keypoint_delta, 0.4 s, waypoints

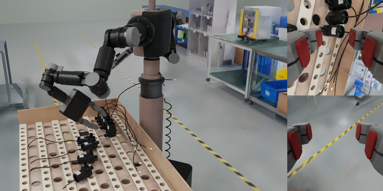R -283 703 2541, -70 65 29, 38 -1 93, 106. L -247 761 1671, 50 67 54, 53 -74 42, 67. Base. Camera 896, 0 34 94, 100 0 0

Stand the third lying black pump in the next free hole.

R500500500500500500501500500 L484491504488530488512508456 B500500500
